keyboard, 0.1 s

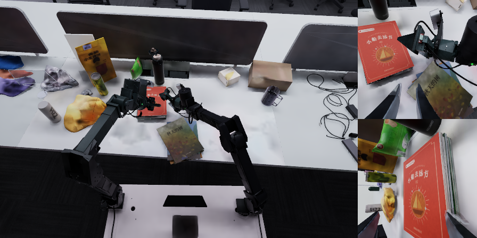R -68 880 695, -69 45 57, 54 84 -1, 88. L -123 746 571, 37 71 60, 92 -19 -34, 22. Camera 978, 1 84 54, 100 -1 0

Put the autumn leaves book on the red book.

R> a1 f1 L> x1
